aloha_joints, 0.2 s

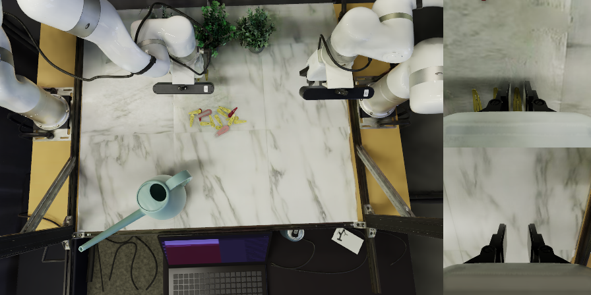R joints -6 -47 -9 0 55 -97, 31 -304 126, 0 0 -100, -1 -100 0, 25. L joints 13 19 -52 0 31 105, 101 81 14, 0 0 -100, 4 100 0, 17. Camera -310 -8 967, 17 -1 -98, -4 -100 0
[0.220, 0.330, -0.901, -0.002, 0.545, 1.828, 0.19, -0.109, -0.817, -0.155, 0.008, 0.958, -1.691, 0.28]

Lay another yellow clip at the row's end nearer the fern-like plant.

[0.219, 0.307, -0.898, -0.002, 0.563, 1.827, 0.18, -0.109, -0.817, -0.155, 0.008, 0.958, -1.691, 0.27]
